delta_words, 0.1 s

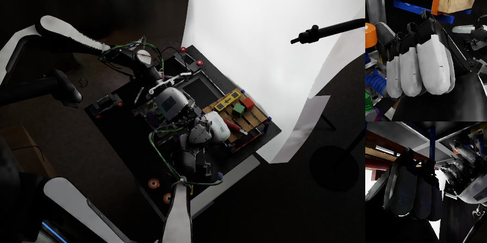R 29 1024 565, -53 58 62, -84 -25 -49, 87, tips 32 127 72, 34 14 80, 23 74 6, 39 72 -7, 54 70 -20. L 4 1113 688, 6 100 -5, 48 -7 -87, 33, tips 36 -103 74, 36 -44 77, 19 -74 13, 34 -73 -1, 48 -73 -14. Camera 1142, 0 86 51, 100 0 0

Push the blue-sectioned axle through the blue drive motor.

R right 0 open 6t500500500i500501500 L right 0 close 23t500500500i500500500
